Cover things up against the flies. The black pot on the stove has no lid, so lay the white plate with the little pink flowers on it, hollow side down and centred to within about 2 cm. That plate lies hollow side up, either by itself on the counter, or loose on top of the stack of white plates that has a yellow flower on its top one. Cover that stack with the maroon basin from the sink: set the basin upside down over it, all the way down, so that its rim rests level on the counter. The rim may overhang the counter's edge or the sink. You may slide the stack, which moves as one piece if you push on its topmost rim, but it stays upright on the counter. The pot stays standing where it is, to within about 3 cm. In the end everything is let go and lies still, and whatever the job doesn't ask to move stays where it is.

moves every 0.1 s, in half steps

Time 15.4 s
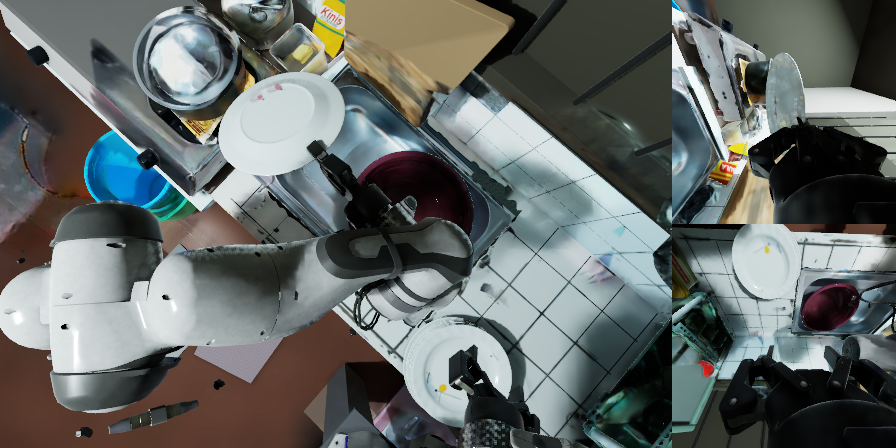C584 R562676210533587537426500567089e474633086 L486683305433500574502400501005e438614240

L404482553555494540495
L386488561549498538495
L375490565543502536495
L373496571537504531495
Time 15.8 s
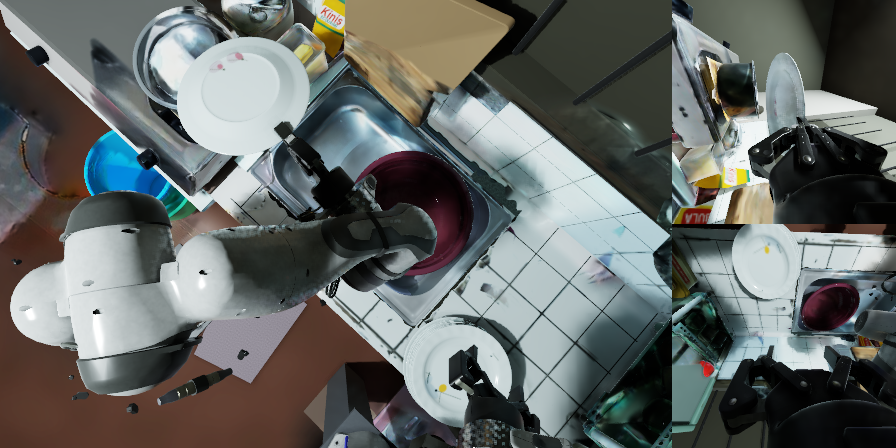C584 R562676210533587537426500567089e474633086 L469685315434474571519403482005e441616243

L376498574531504526495
L386506577524504518495
L395516582517504511495
L403524586510502506495
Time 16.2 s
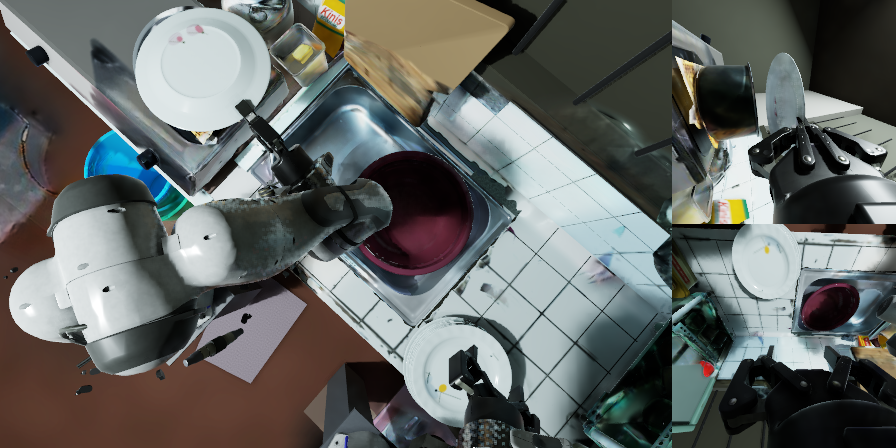C584 R562676210533587537426500567089e474633086 L451689327437463568526407474005e440616248

L407526587509502505495
L439514561507502504495
L469500534507502504495
L495490512507502504495
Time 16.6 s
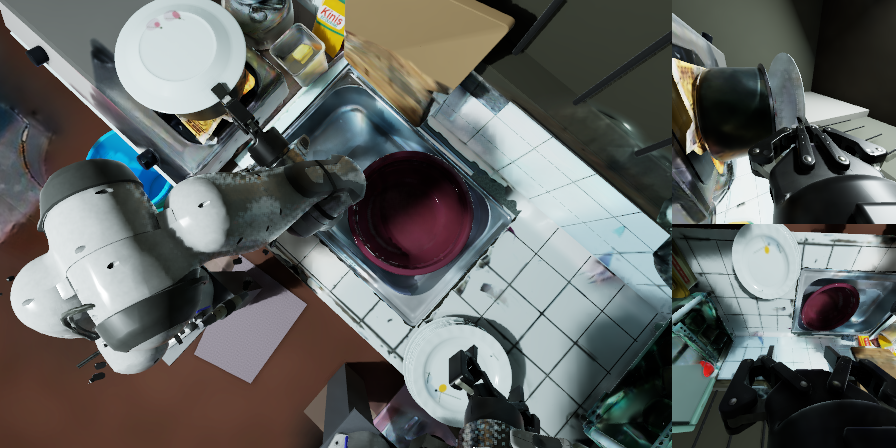C584 R562676210533587537426500567089e474633086 L440694336436463568526407474005e439617253

L512484502507504504495
L513482500507504504495
L512482502507504504495
L508484499507502504495
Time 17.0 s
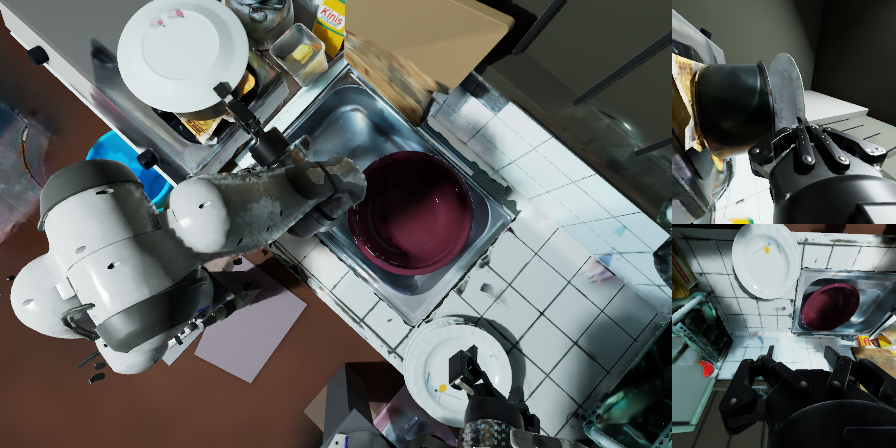C584 R562676210533587537426500567089e474633086 L441693336438463569525407473005e439617253

L503484500506500505495
L500486497506498505495
L498490499505498504495
hold
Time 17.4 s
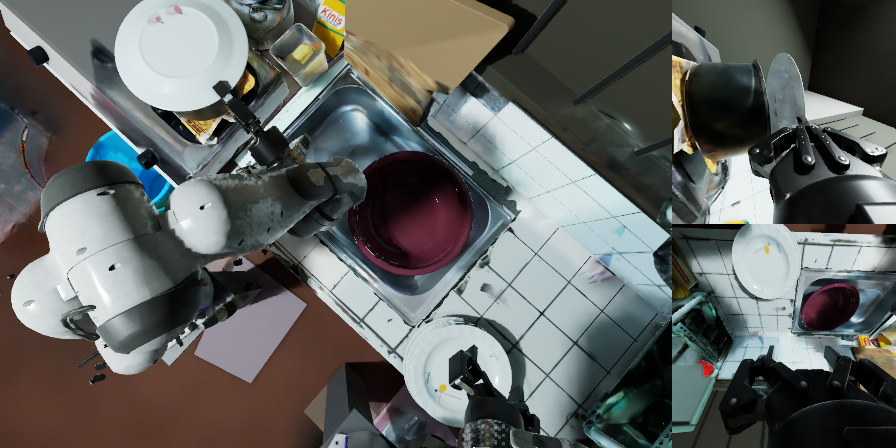C584 R562676210533587537426500567089e474633086 L441692336438460568527408470005e439617252

hold
hold
hold
hold
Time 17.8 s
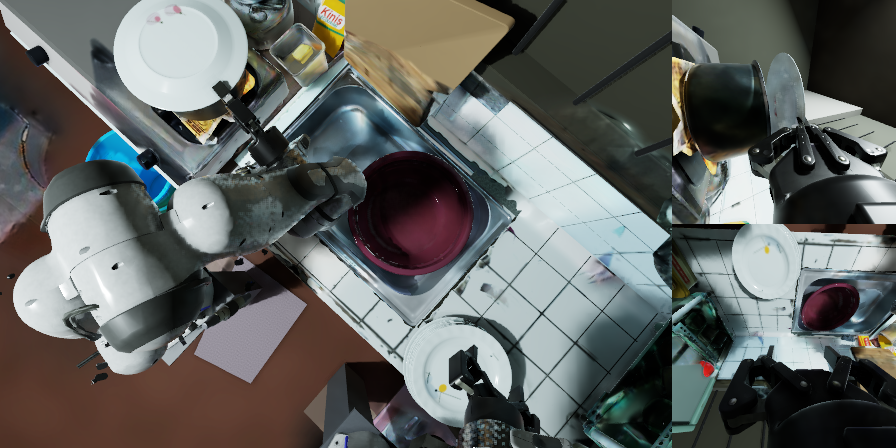C584 R562676210533587537426500567089e474633086 L441691336439459568528409470005e439617252

hold
hold
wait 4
L499522502497500497495
L497544503495500496495
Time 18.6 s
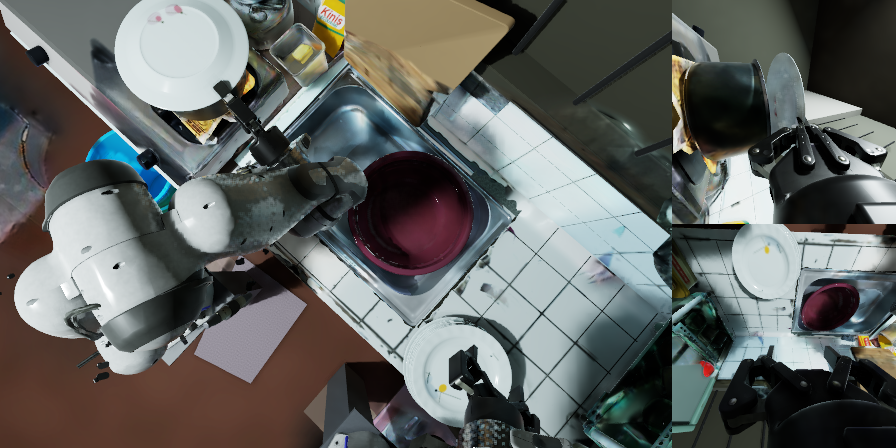C584 R562676210533587537426500567089e474633086 L441692336439459568527409470005e440618253

L499560504492498494495
L498574506491498492495
L496570505492496491495
L494564501494496492495
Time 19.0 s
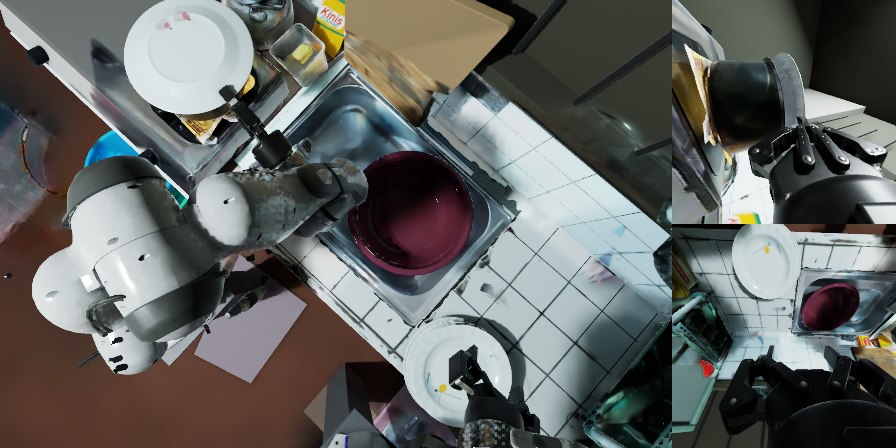C584 R562676210533587537426500567089e474633086 L442698337439460569527408471005e444620254

L493552499495496493495
L492544501495496493495
L490534499495496493495
L490526499496494492495
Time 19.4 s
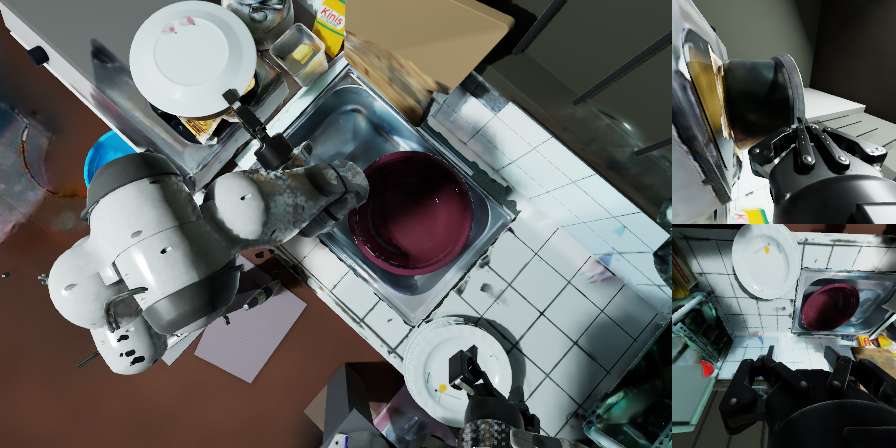C584 R562676210533587537426500567089e474633086 L443703337440460569527408471005e448623256

L490520497495494491514
L490516497495494491507
L490516494494494492525
L489516491494494492516
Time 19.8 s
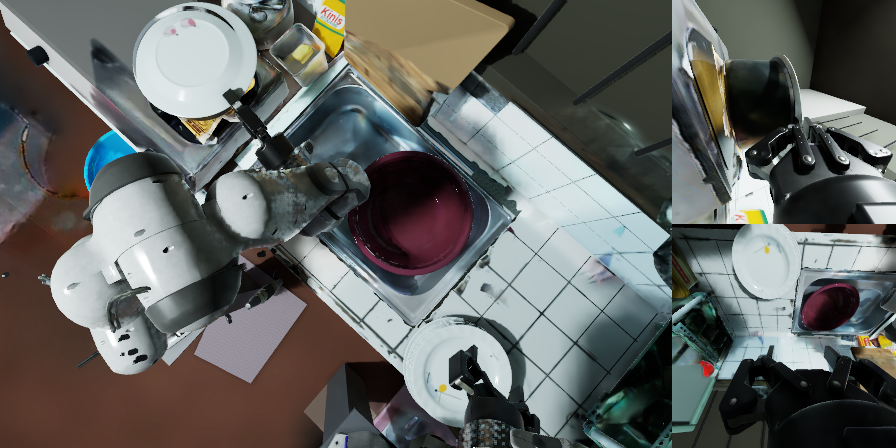C584 R562676210533587537426500567089e474633086 L443703337439460569527408471020e448624256

L491516492495496493515
L494516495495498493506
L494516495494498495500
L494516495494498495500
L494516495494498495500
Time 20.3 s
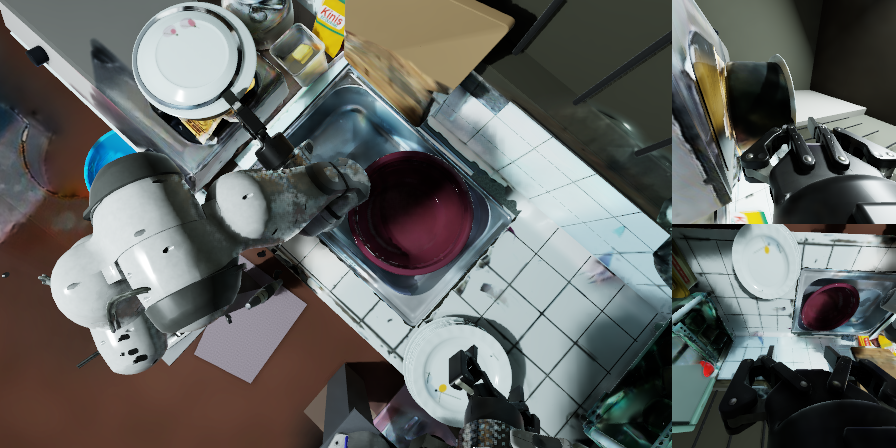C584 R562676210533587537426500567089e474633086 L442703337438461568526408471031e448624256

L495516496494498495500
L497514497494500495500
L498510499
L497508500
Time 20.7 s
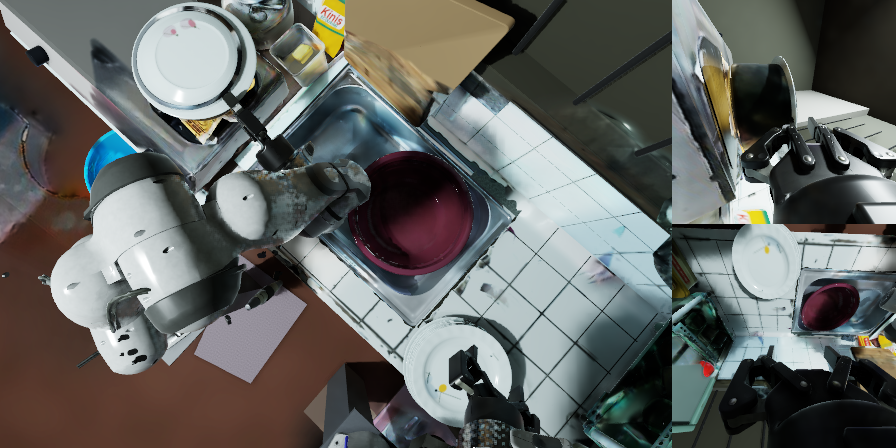C584 R562676210533587537426500567089e474633086 L442705336437463568525407473031e448624256

L496504502
L493502502
L494500501
hold
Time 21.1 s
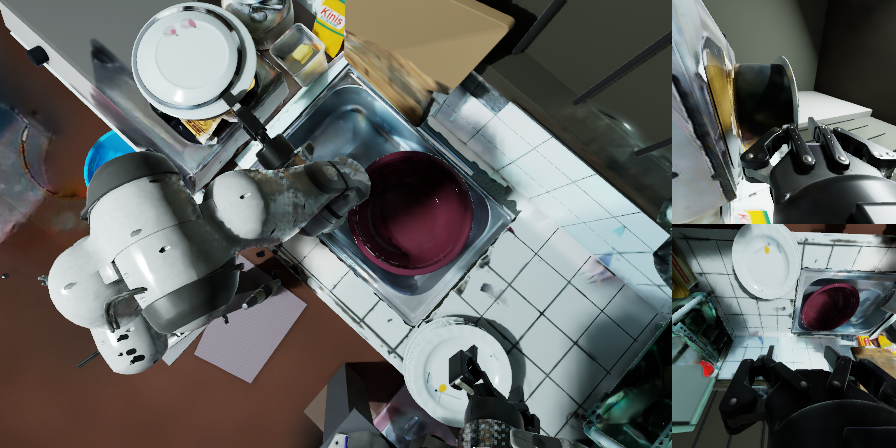C584 R562676210533587537426500567089e474633086 L442705336437464569524407473031e447623256

hold
hold
hold
L522502477
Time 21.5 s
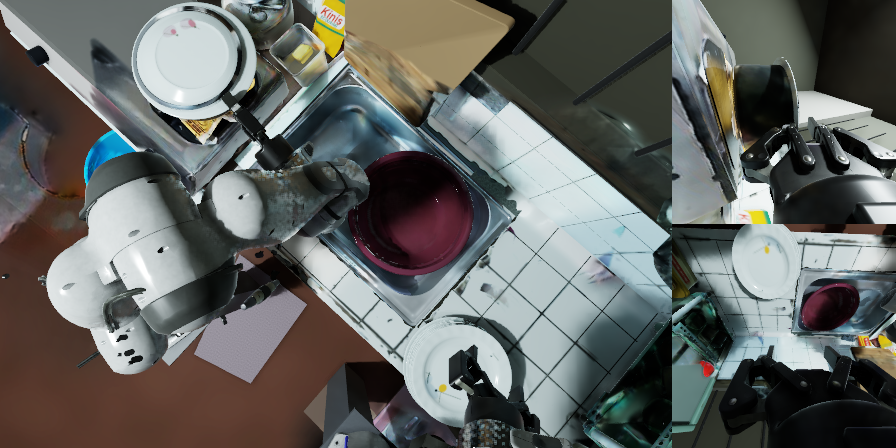C584 R562676210533587537426500567089e474633086 L441705336437464569524407474031e447623256

L546504455
L567506441497498495500
L582502439493498489500
L592500455481494476506
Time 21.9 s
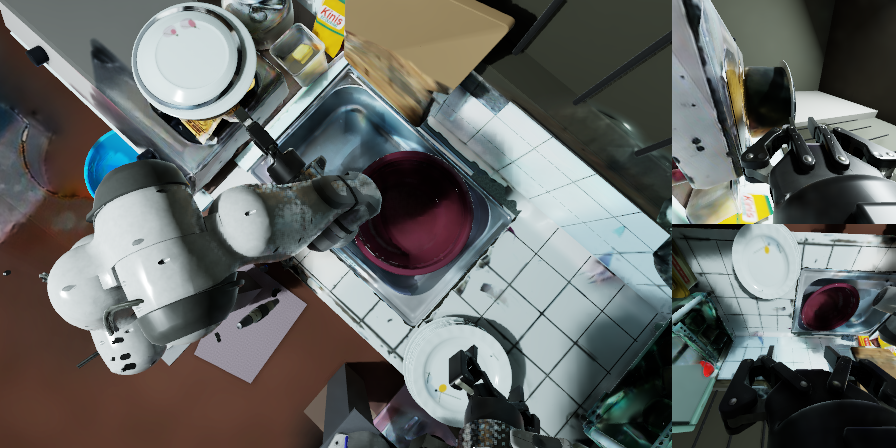C584 R562676210533587537426500567089e474633086 L449708328436471571519404477032e448622253

L594500472469492466506
L594504493453488453506
L594504506444486443500
L595506511438486438500
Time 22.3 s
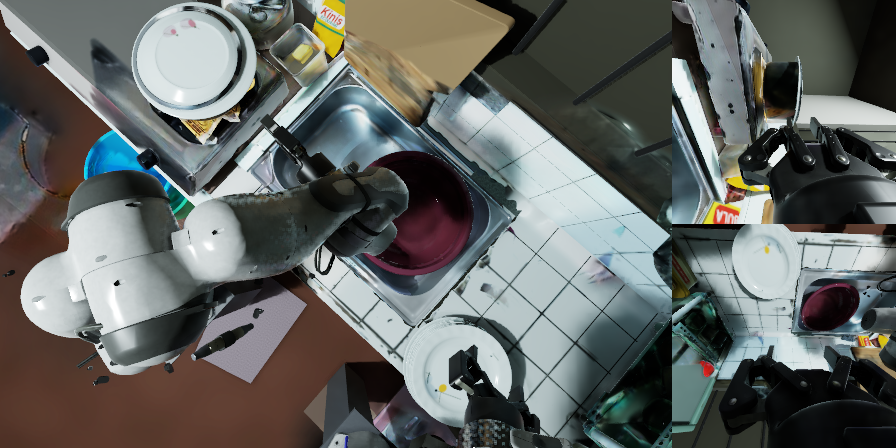C584 R562676210533587537426500567089e474633086 L463710325429503571495400499039e441617249

L592506514437488435500
L588514510437488435500
L586522506439490436500
L579532498440490434504
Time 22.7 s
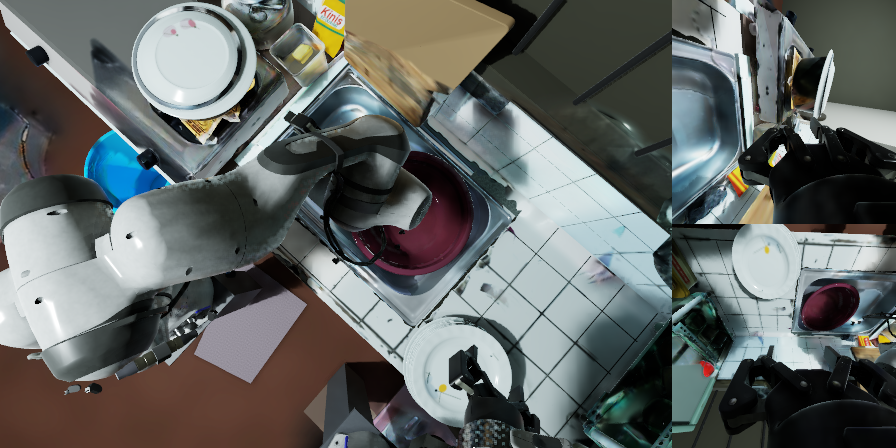C584 R562676210533587537426500567089e474633086 L477712325435550558459413528039e429612247

L573540493443490434500
L563548487446488434505
L554552482449488434500
L543560473453486432500
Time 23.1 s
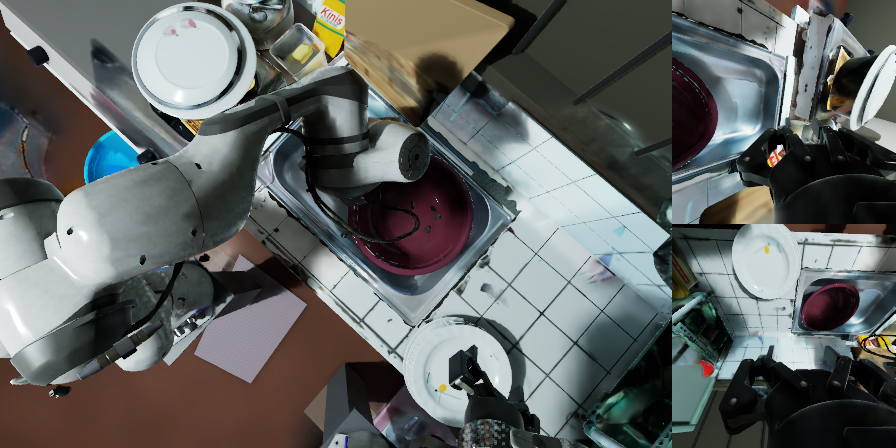C584 R562676210533587537426500567089e474633086 L487717322455580539432441543044e423609246

L531566466454486430500
L517574454457484430500
L506580445460484430500
L499584439461482428500
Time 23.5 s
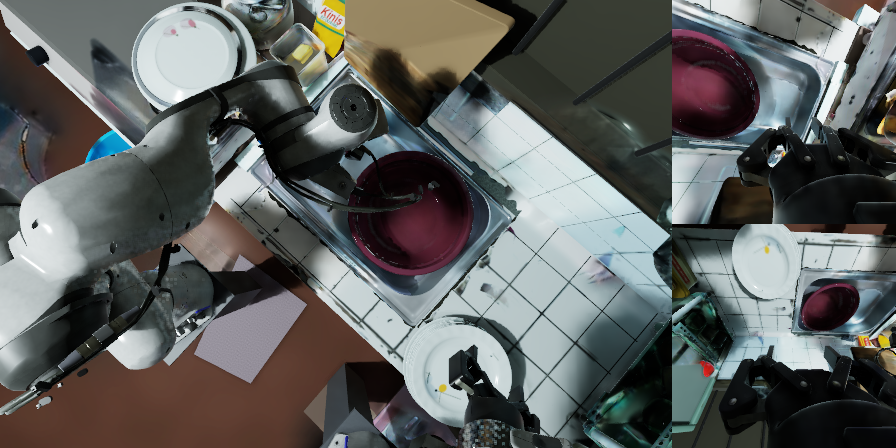C584 R562676210533587537426500567089e474633086 L494728316493599512411488545044e415608244

L495586434464482428500
L493578437467482433500
L486562452477486452500
L490554455479490459500
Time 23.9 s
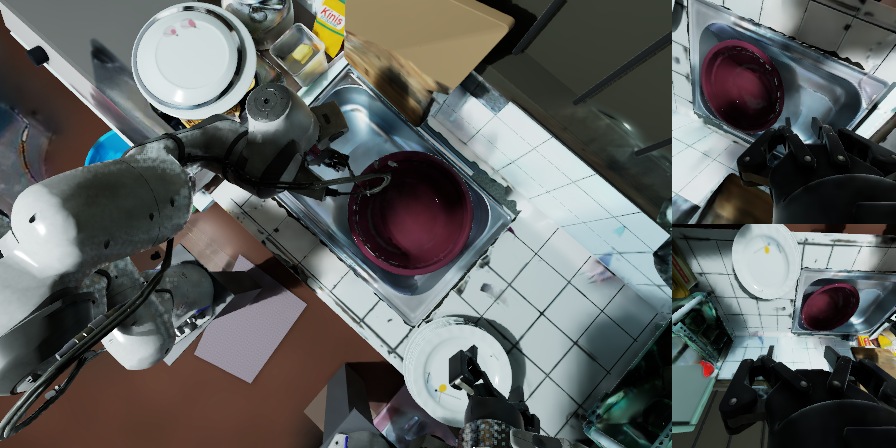C584 R562676210533587537426500567089e474633086 L494738308524597497409524535044e411607243

L498544462484494466500
L509556458481492458500
L514574455477490450500
L526598459477492450500
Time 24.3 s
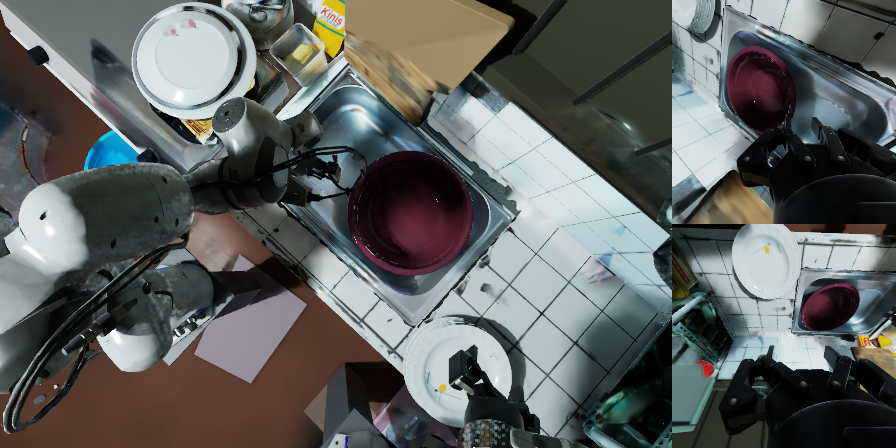C584 R562676210533587537426500567089e474633086 L495743301548587489416549524044e413607245

L537620465478494451500e620540581
L553638474482500453500e647558599
L564646488488502459500e662578612
L555616509493504474500
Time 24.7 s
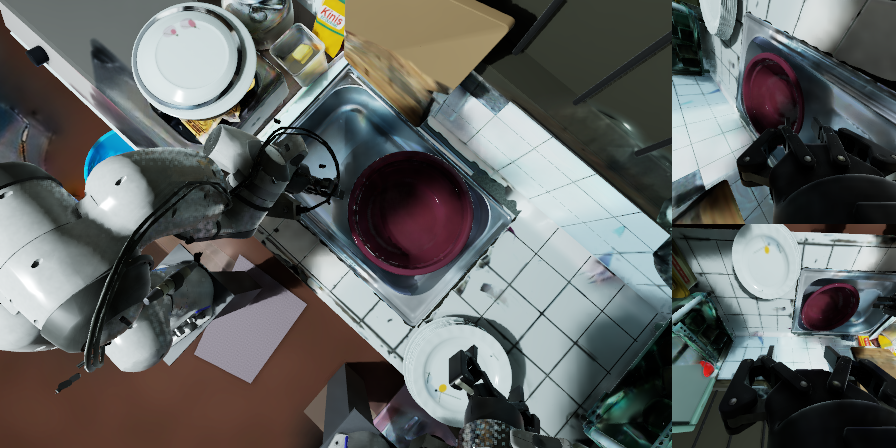C584 R562676210533587537426500567089e474633086 L499758294567572484429569516044e425611253

L540582520499504486500
L529546524501504493500
L523520519499502494500
L517510514
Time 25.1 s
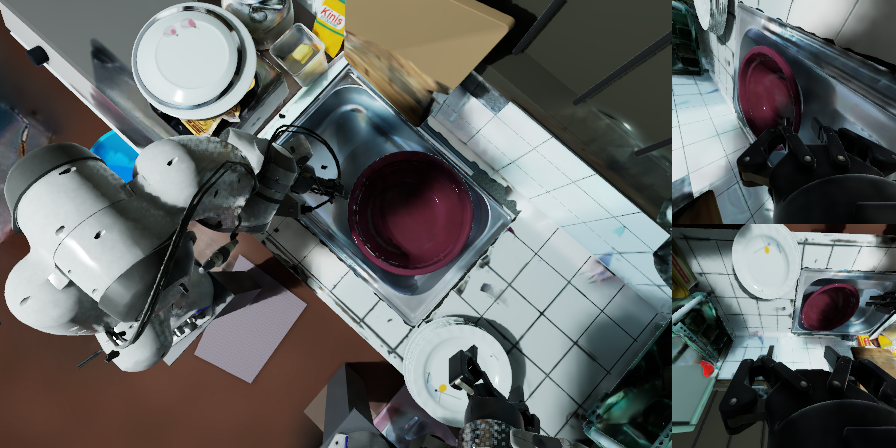C584 R562676210533587537426500567089e474633086 L502765295569571483431571517044e434616259

L512508510
L509512508
L505514504
L503512503
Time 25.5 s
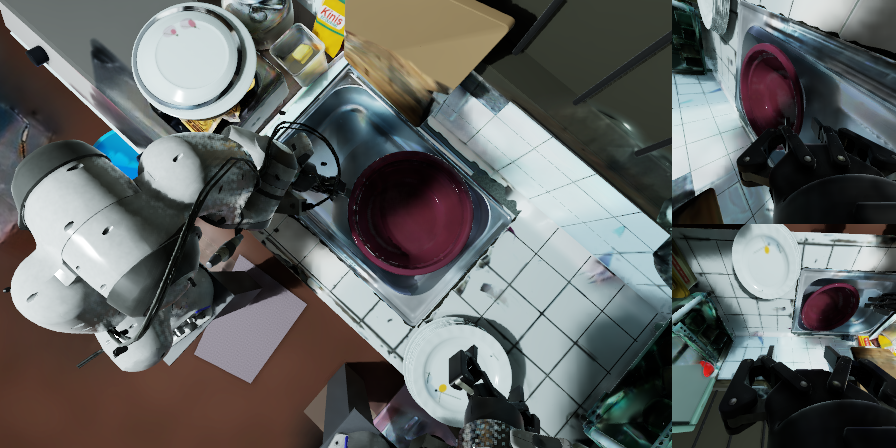C584 R562676210533587537426500567089e474633086 L503765296570569482433572517044e435617260

L500506500
L500502500
hold
L500496497
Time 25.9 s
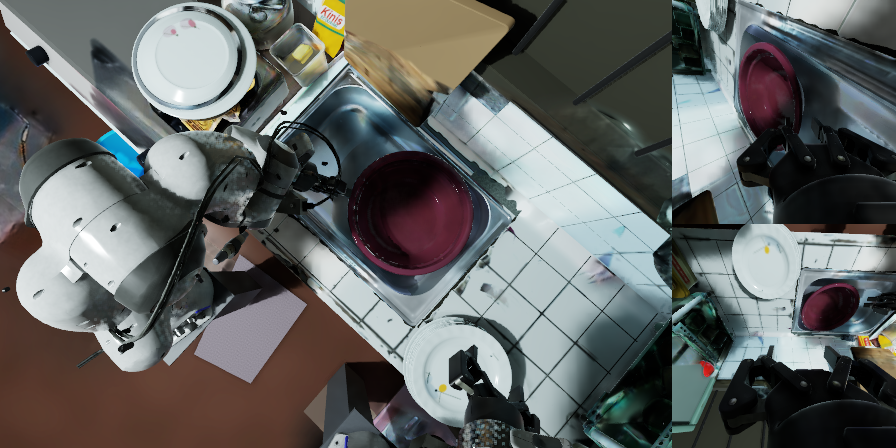C584 R562676210533587537426500567089e474633086 L503767297570569482433572517044e436618261

L500496497
L500496497
L500496497
L500496497
L500496497
L500496497
L509506495
L520516491
L531528487
L537540487
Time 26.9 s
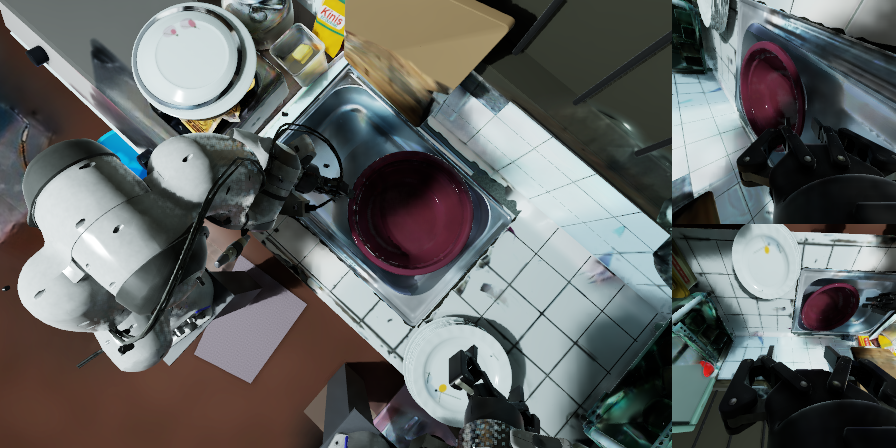C584 R562676210533587537426500567089e474633086 L506767296571568483434573516044e437619261

L539548488
L539554491
L528544495
L517534498
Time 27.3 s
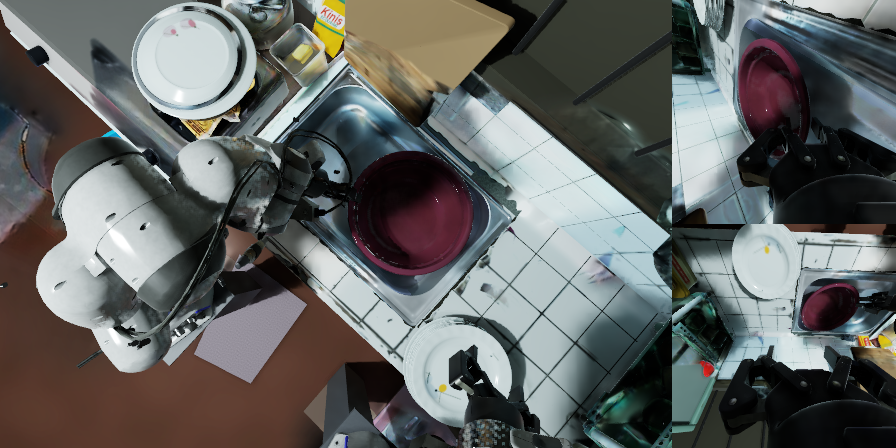C584 R562676210533587537426500567089e474633086 L510772294571569482433573517044e442622262

L509524502500502503494
L506518502502502501494
L504514501502500501495
L503512500
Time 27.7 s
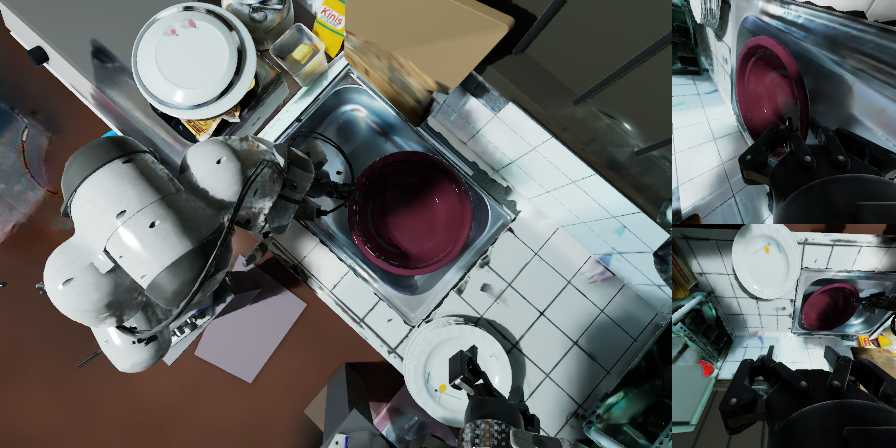C584 R562676210533587537426500567089e474633086 L511773294570569482433573517038e444623262

L501510498
L500506500
hold
hold
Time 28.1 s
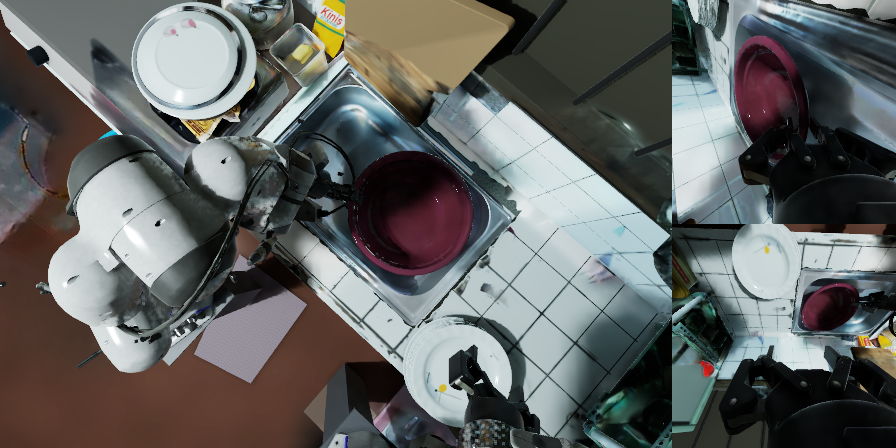C584 R562676210533587537426500567089e474633086 L511774294570569482433572517037e444624263

hold
hold
L499498502502500501481
L499498502502500501481
L499498502502500501485
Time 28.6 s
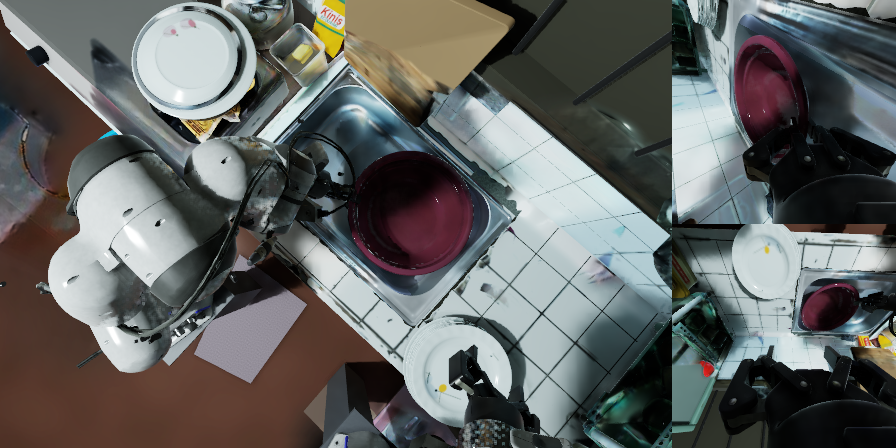C584 R562676210533587537426500567089e474633086 L511774294570569482433572517021e444624263

L497498500499500502495
hold
hold
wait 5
L500498500500500500481
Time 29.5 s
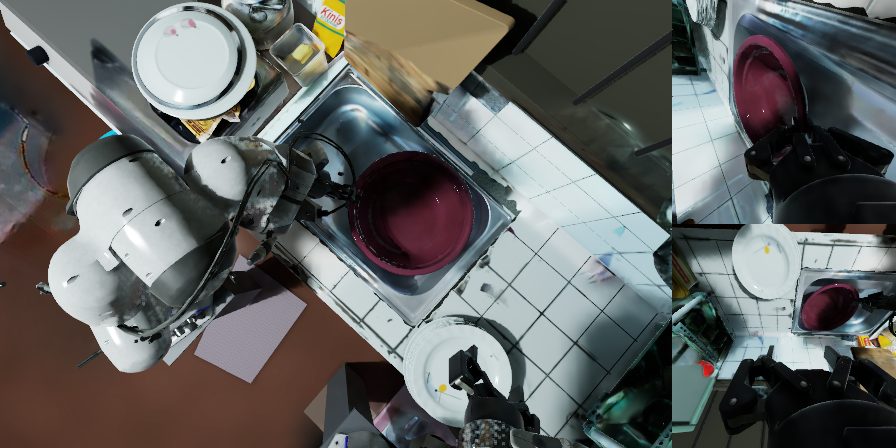C584 R562676210533587537426500567089e474633086 L511774294570569483433572517018e444624263

L500498500500500500481
L500498500500500500482
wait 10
L500468497498500496490
L498438496498500493490
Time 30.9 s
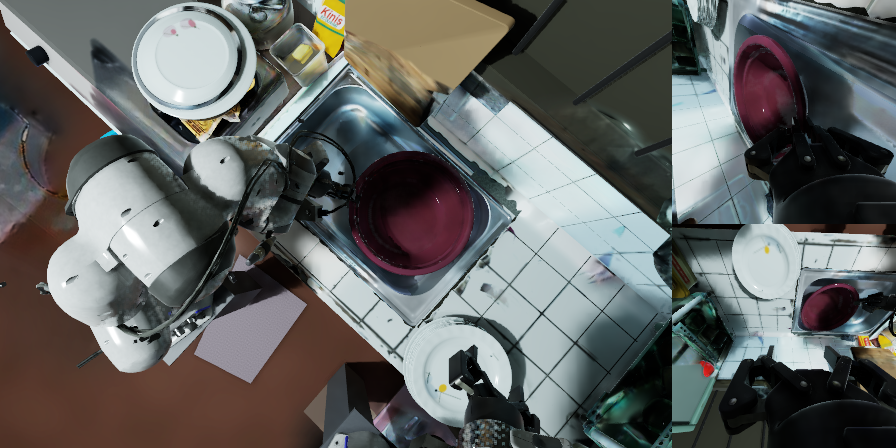C584 R562676210533587537426500567089e474633086 L512773294570569482433572517018e443623262

L497408495496500489490
L492386491497500487490
L487362487498500490490
L483342483498500493490
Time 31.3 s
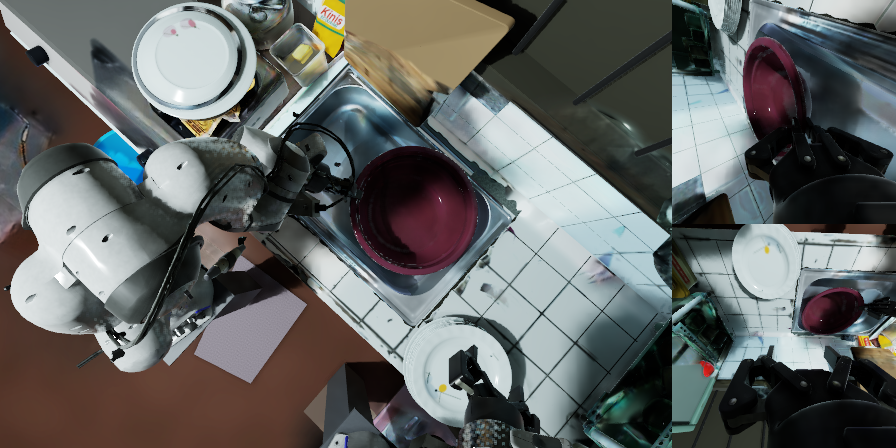C584 R562676210533587537426500567089e474633086 L512759295572567481435574517017e433616257

L483324480
L482314477500498497490
L483310470497494503490
L485310462494492508490
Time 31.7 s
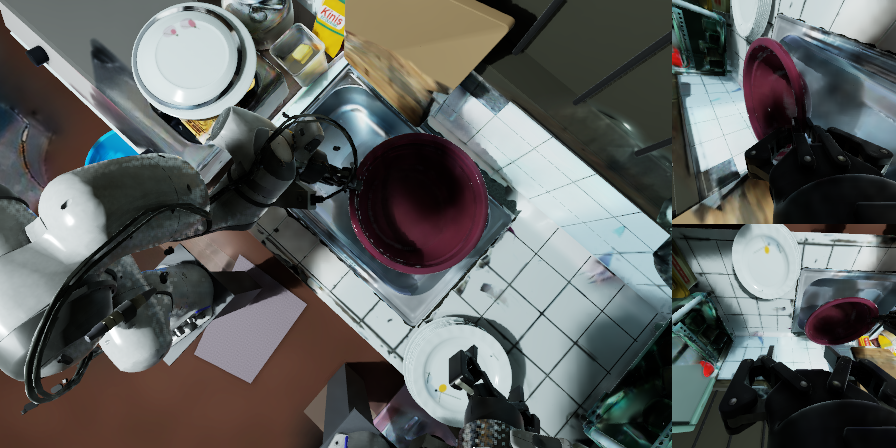C584 R562676210533587537426500567089e474633086 L510734295570569482433573517017e413608244

L493312450484482523490
L497316441475474534490
L502338439467466543490e401508397
L501378449470466540490e437510419
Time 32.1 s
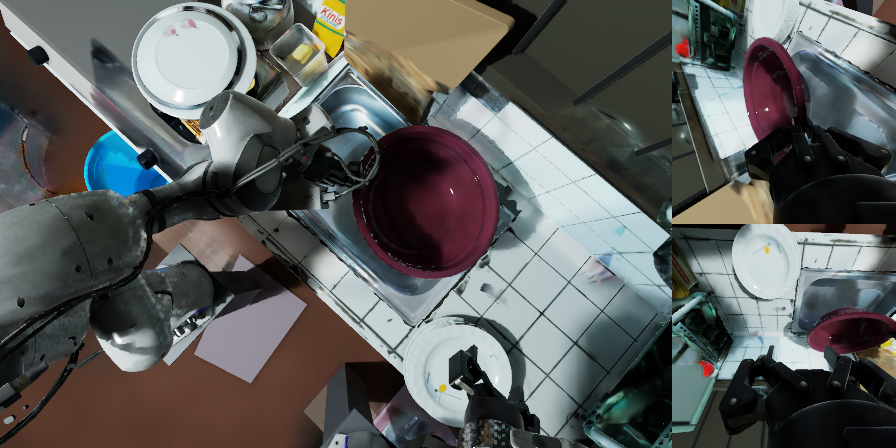C584 R562676210533587537426500567089e474633086 L511710290563576483424564505017e395606231

L504382449463460545490e467510431
L505412460469466537490
L511424462465456536490
L515436460461444538490
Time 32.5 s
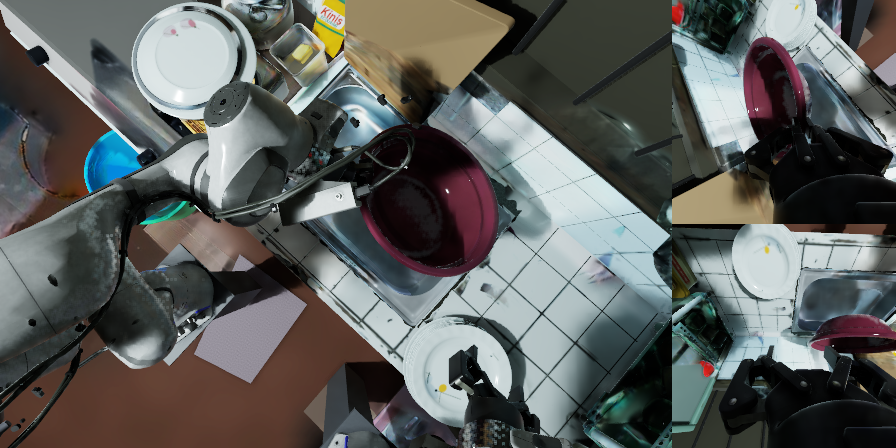C584 R562676210533587537426500567089e474633086 L512695284551584485415548479017e390608221

L520448460457430539490
L523454460456424537490
L525460461455420535490
L524464462455418535490
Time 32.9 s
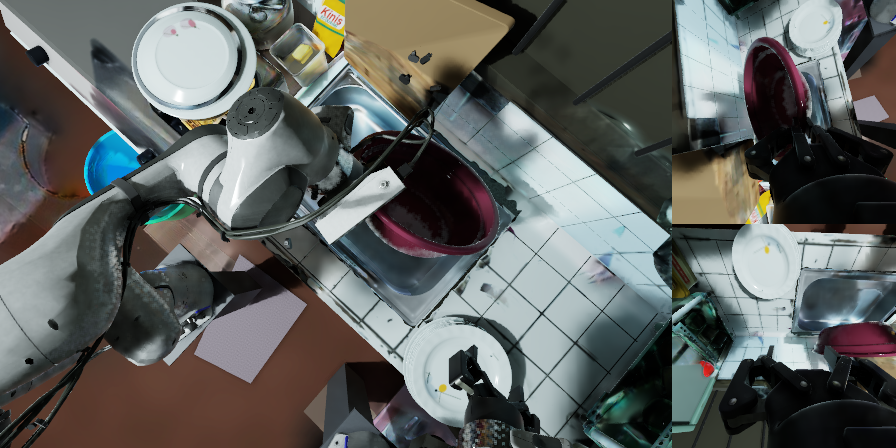C584 R562676210533587537426500567089e474633086 L514689280543589487423529443017e392608217

L521466468452420533490
L523468472449420530490
L525474479443424525490
L527480483440426523490
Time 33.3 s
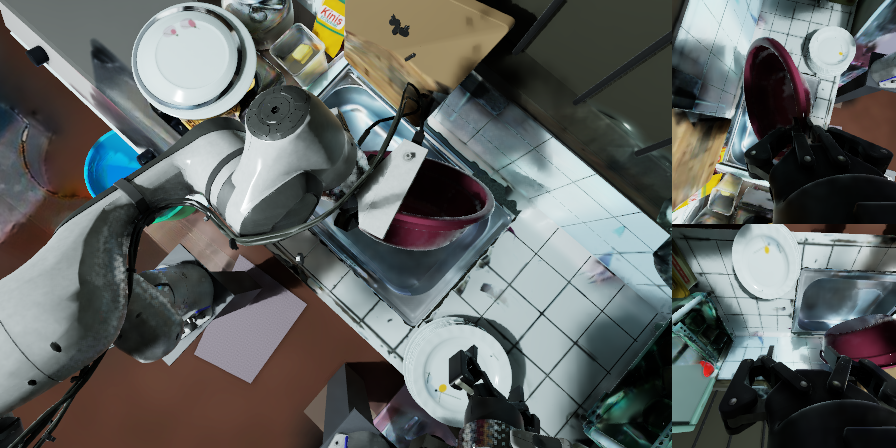C584 R562676210533587537426500567089e474633086 L516684275537592485453504412017e395608215

L530486486433428515490
L533486486428428508490
L533488486425430503490
L531488487423430498490
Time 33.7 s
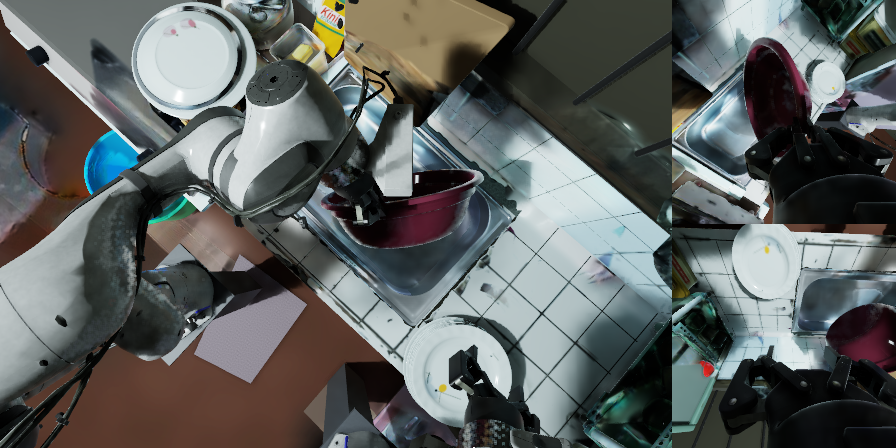C584 R562676210533587537426500567089e474633086 L519682275542587473497471404017e399608217

L530488489421432494490
L527490489420434493490
L528494485419444487490
L533494483419450485490
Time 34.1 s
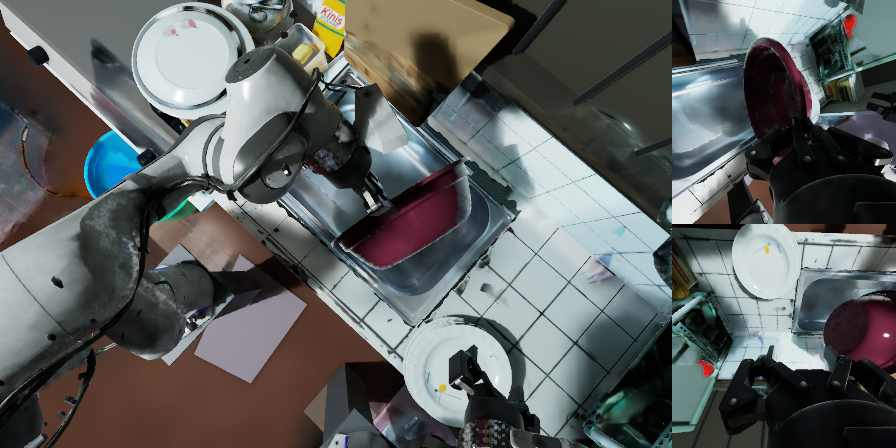C584 R562676210533587537426500567089e474633086 L522681275557573462526440425017e400607220

L544494479418462476490
L550492477416470469490
L563492472415484458490
L571492471416492451490
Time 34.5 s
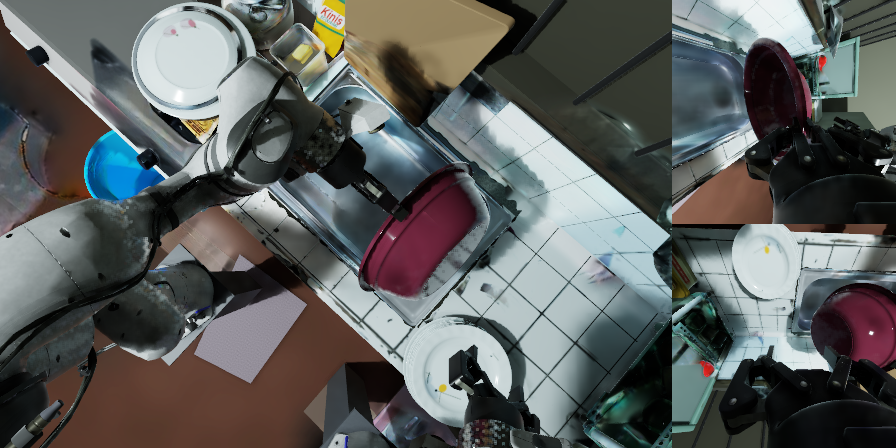C584 R562676210533587537426500567089e474633086 L528681271573546450527413459017e402607225

L582494467423498446490
L589498468428500443490
L599502460440502447490
L605508455447502451490
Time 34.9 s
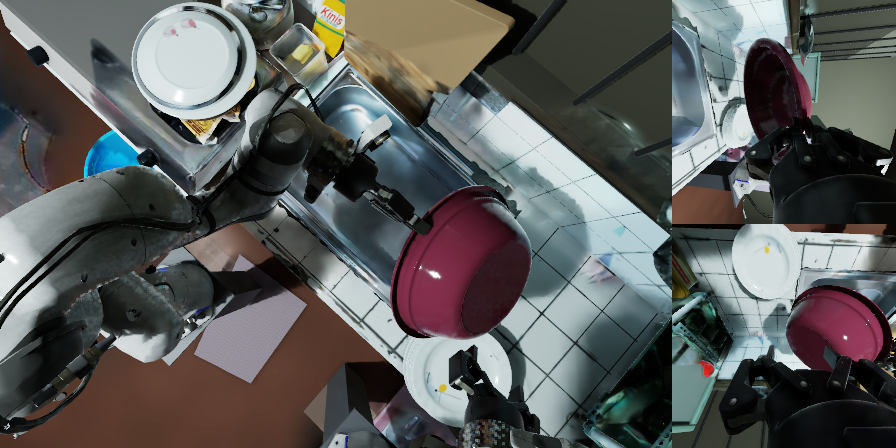C584 R562676210533587537426500567089e474633086 L539682264580510441506401491017e411607238

L615512443458500460490
L625514435469500466490
L633518421479500472490
L637522414484500476490
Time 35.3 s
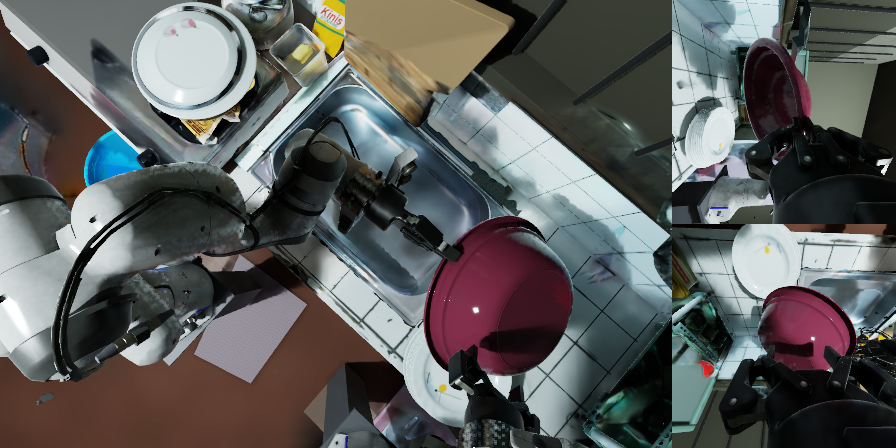C584 R562676210533587537426500567089e474633086 L553686251579492440495400505017e423610247

L641528412488498480490
L645536413491494482490
L612528447493494486490
L578518479495494488490
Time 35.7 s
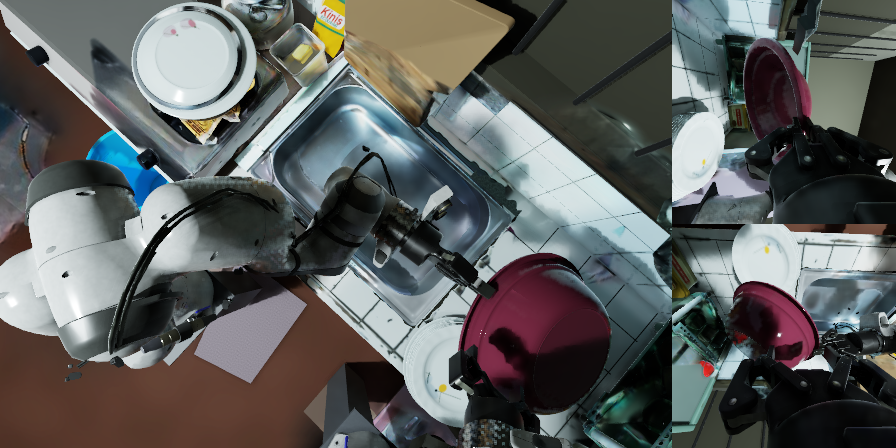C584 R562676210533587537426500567089e474633086 L568690237578487439490401509017e434614252

L548510508495492491490
L533502523496492492490
L525500520498492493490
L522498518498492493490
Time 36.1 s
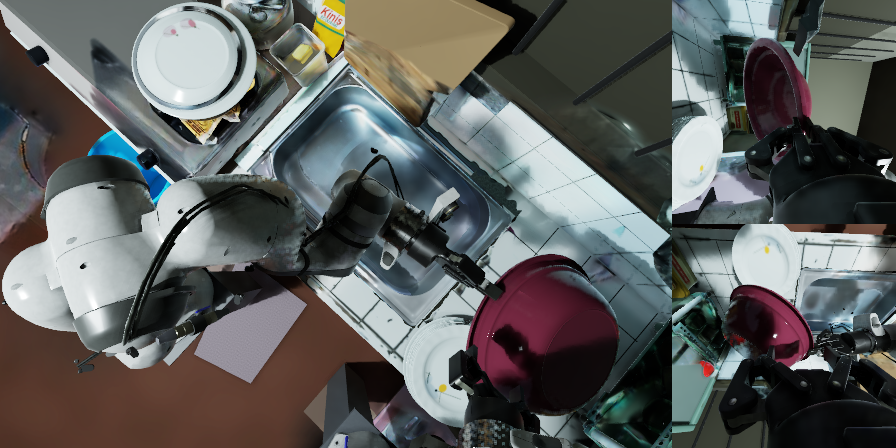C584 R562676210533587537426500567089e474633086 L571690237578485440489401510017e437616253

L520500514498494493490
L514504509498496496490
L507502501
hold
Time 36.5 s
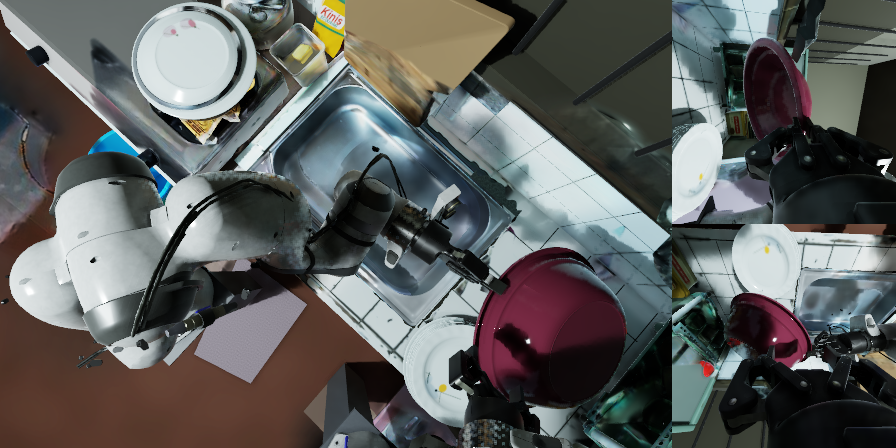C584 R562676210533587537426500567089e474633086 L574691239580483442487401510017e439617255

L499496494
L497494495
L496494499
L494496501
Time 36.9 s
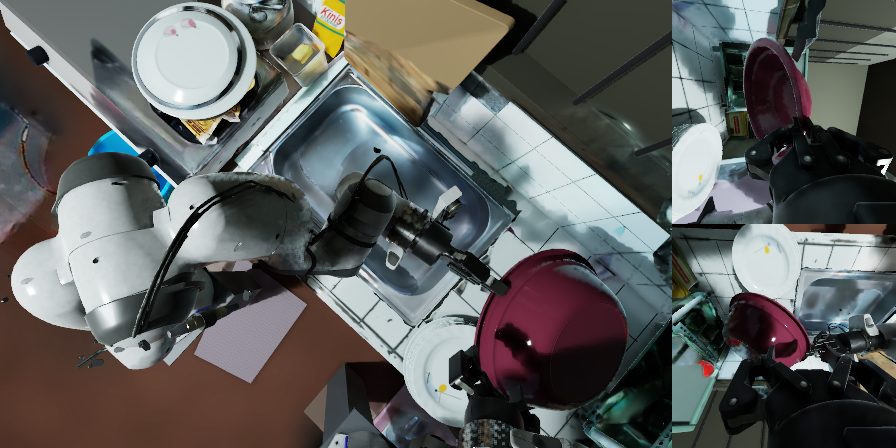C584 R562676210533587537426500567089e474633086 L574691239580483442486401510017e439618254

L494496501
L496496499
L496498499
L496498499
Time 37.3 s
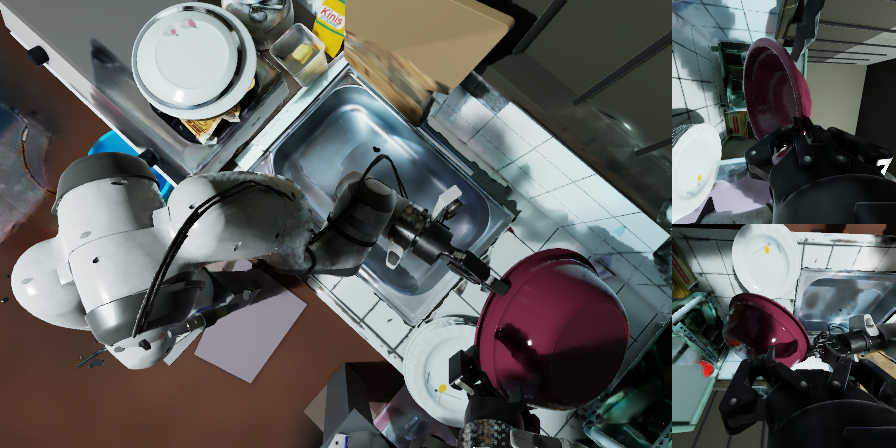C584 R562676210533587537426500567089e474633086 L574691239579483442486402510017e439618255

L496500499
L496500499
L477518471
L459536443
L444552417
L437558403502498501490
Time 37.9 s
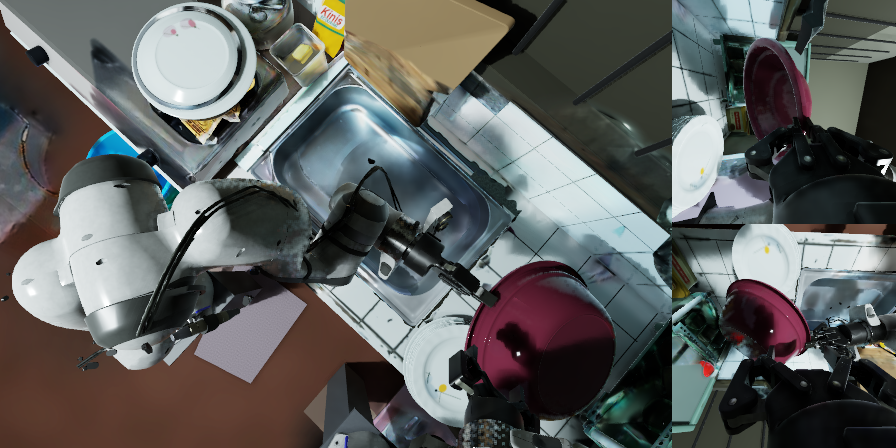C584 R562676210533587537426500567089e474633086 L571695233579482441486402511017e440618254

L434556401
L432554404
L432552407504496501490
L432550407
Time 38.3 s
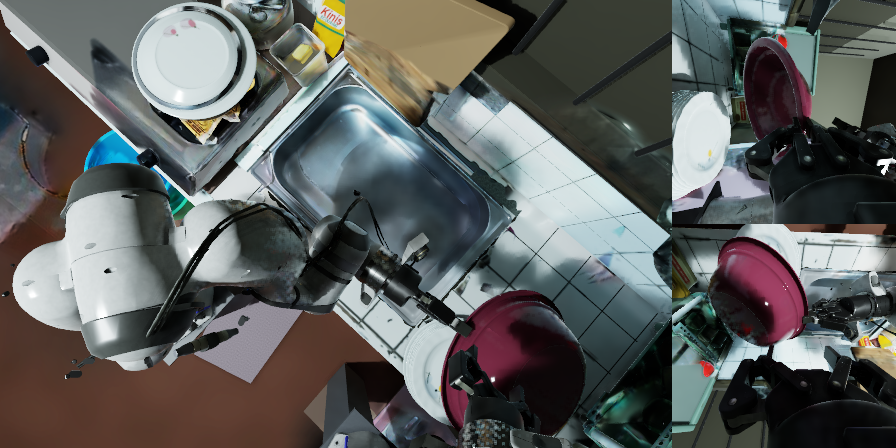C584 R562676210533587537426500567089e474633086 L561706217580483442487401511017e441617251

L435552409
L436552411
L451562433
L467574455
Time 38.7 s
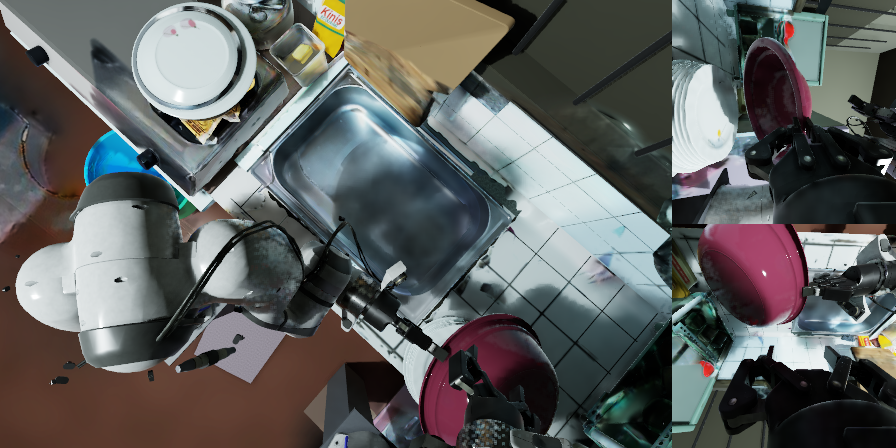C584 R562676210533587537426500567089e474633086 L552714205580485442488401509017e443618249

L486584476
L499594489
L505586494
L511574493
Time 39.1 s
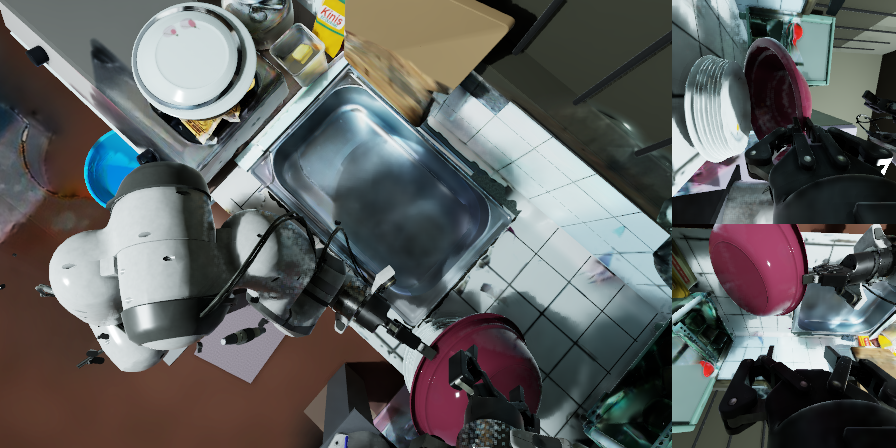C584 R562676210533587537426500567089e474633086 L549726204582486444488401508017e450624254

L509562489
L507554488
L498556490500506497490
L488560495501508498490
